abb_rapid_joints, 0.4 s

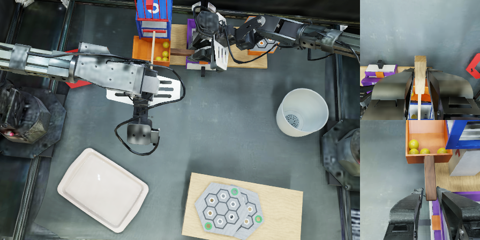R joints -34 17 14 -113 -32 91, 215 28 115, -6 77 -63, 100 7 -1, 15. L joints -1 0 7 16 84 82, 57 115 202, 27 1 -96, -7 100 -1, 13. Camera -225 24 916, 29 2 -96, 10 -99 1
T_ROB_R: MoveAbsJ [-34.5,16.8,14.2,-113.3,-32.0,90.9], vmax, fine, tool0;
T_ROB_R: g_MoveTo 15.1;
T_ROB_L: MoveAbsJ [-1.3,-0.4,7.2,15.7,83.7,82.1], vmax, fine, tool0;
T_ROB_L: g_MoveTo 13.2;

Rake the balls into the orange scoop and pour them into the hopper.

T_ROB_R: g_MoveTo 0.0;
T_ROB_L: MoveAbsJ [-0.4,0.2,11.3,16.0,79.5,82.2], vmax, fine, tool0;
T_ROB_L: g_MoveTo 0.0;
